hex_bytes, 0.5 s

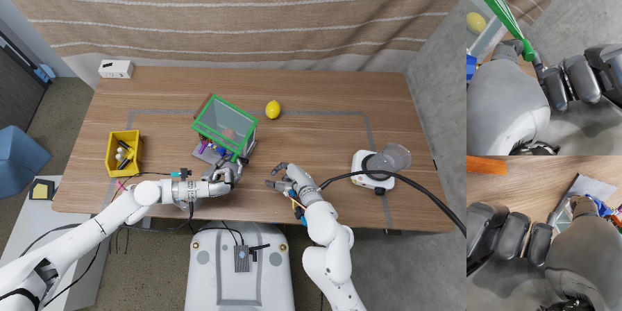R 112 741 262, -58 80 13, -57 -28 -78, 29, tips -55 -142 236, -52 -181 237, -26 -143 137, -5 -145 133, 14 -152 126. L -9 696 315, 44 -16 88, 88 -10 -46, 14, tips -56 157 214, -57 181 216, -29 154 120, -8 155 117, 11 162 110. Camera 863, -2 91 42, 100 2 0

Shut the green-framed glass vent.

800800800800800800ABE8008008008008008008008008008008008008008008007F98067FE80280B80BEF4800800800800800800800800800800800800800800800
